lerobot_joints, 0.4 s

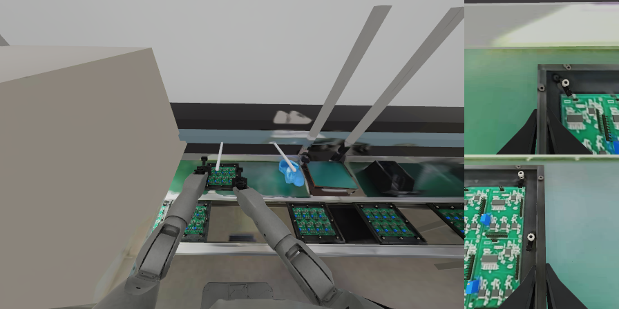R joints -21 -2 33 63 -34 -26 -32, 710 -1 30, 75 -1 -66, -1 -100 0, 11. L joints 28 12 -18 -51 23 27 -6, 804 247 37, 75 0 -66, -1 -100 -1, 11. Torso joints -202. Base. Camera 159 58 827, 72 -1 -70, 0 -100 1
{"right_j1.pos": -20.8, "right_j2.pos": -1.8, "right_j3.pos": 33.5, "right_j4.pos": 62.6, "right_j5.pos": -34.1, "right_j6.pos": -25.5, "right_j7.pos": -32.2, "right_grip.pos": 12, "left_j1.pos": 28.0, "left_j2.pos": 12.1, "left_j3.pos": -18.3, "left_j4.pos": -50.8, "left_j5.pos": 23.0, "left_j6.pos": 27.1, "left_j7.pos": -6.4, "left_grip.pos": 12, "t1.pos": -201.7, "forward.pos": 0.0, "left.pos": 0.0, "turn_left.pos": 0.0}

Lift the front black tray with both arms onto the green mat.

{"right_j1.pos": -21.2, "right_j2.pos": -2.1, "right_j3.pos": 33.5, "right_j4.pos": 62.0, "right_j5.pos": -34.2, "right_j6.pos": -25.3, "right_j7.pos": -31.9, "right_grip.pos": 0, "left_j1.pos": 28.3, "left_j2.pos": 12.0, "left_j3.pos": -18.3, "left_j4.pos": -50.1, "left_j5.pos": 23.2, "left_j6.pos": 26.9, "left_j7.pos": -6.4, "left_grip.pos": 0, "t1.pos": -201.7, "forward.pos": -0.3, "left.pos": 0.0, "turn_left.pos": 0.0}
